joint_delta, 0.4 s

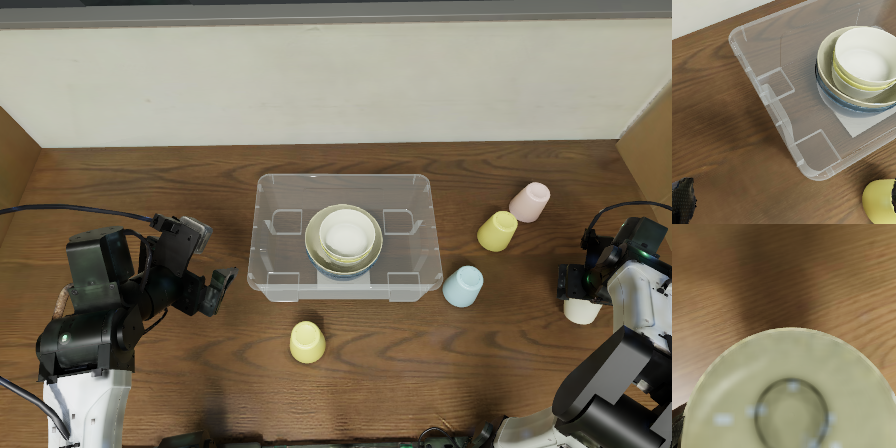R joints -37 97 69 -42 6 -27, 289 -499 109, 20 -29 -94, -25 -94 24, 77. L joints 8 60 67 -53 29 27, 290 214 287, 67 -38 -64, -49 -87 0, 93. Camera 21 20 883, 49 -2 -87, -3 -100 1

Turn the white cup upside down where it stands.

R539602603389588366496 L500500500500500500501
